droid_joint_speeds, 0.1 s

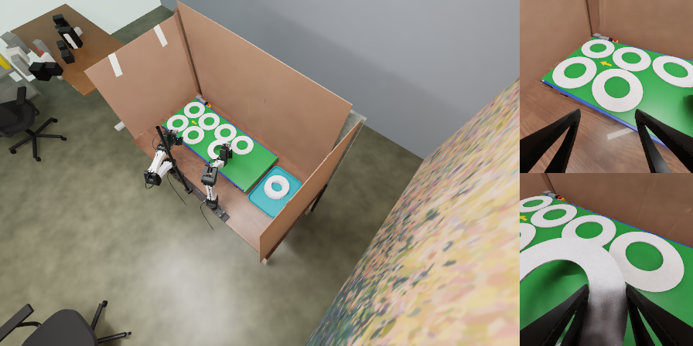R joints 28 101 55 9 -8 -4, 418 -8 137, 68 48 -56, 57 -82 -1, 49. L joints 28 28 30 -36 1 0, 208 355 213, 75 37 -54, 44 -90 0, 72. Camera -278 -984 2001, 34 30 -89, 66 -75 0

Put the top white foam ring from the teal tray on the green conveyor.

[0.26, 0.25, 0.31, -0.04, 0.03, 0.04, 0.52, 0.00, 0.00, 0.00, 0.00, 0.00, 0.00, 0.23]
